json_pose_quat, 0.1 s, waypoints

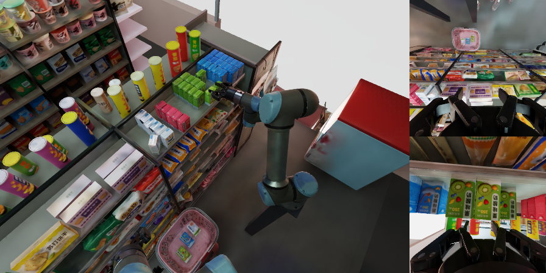R 696 -505 126, 98 0 -20, -1 100 -7, 63. L 382 358 314, 48 1 -88, -1 100 0, 88. Camera 159 252 1055, 33 -41 -85, -78 -62 0
{"right": {"position": [0.696, -0.505, 0.126], "rotation": [0.631, -0.027, 0.775, -0.022], "gripper": 0.063}, "left": {"position": [0.382, 0.358, 0.314], "rotation": [0.249, -0.005, 0.968, 0.002], "gripper": 0.088}}

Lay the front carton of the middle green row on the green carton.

{"right": {"position": [0.696, -0.504, 0.118], "rotation": [0.633, -0.027, 0.773, -0.022]}}
